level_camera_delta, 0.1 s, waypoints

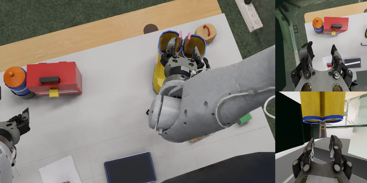R 119 836 349, 17 52 84, -98 -1 21, 50. L -301 827 171, -9 77 63, 99 0 14, 58. Camera 1048, 0 96 27, 100 0 0

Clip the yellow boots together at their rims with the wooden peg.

R494490490501498499499 L500500500500500500501
